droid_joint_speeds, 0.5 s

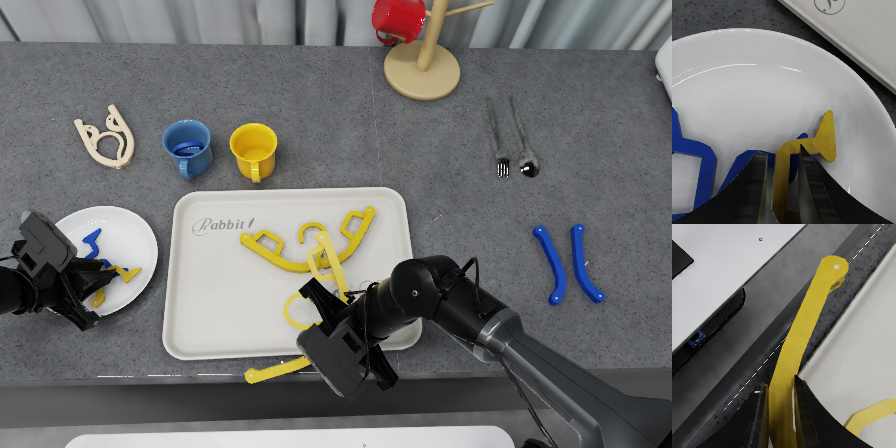R joints 41 80 -55 35 57 -112, 167 -38 60, -13 52 -85, 73 63 28, 12. L joints 25 85 -41 -62 55 110, 302 279 32, 49 -49 -72, -71 -71 0, 19. Camera 12 -16 745, 45 -7 -89, -5 -100 6

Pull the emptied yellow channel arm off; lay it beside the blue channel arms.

[0.00, 0.00, 0.00, 0.00, 0.00, 0.00, 1.00, 0.02, -0.11, 0.04, 0.00, 0.01, 0.01, 0.79]
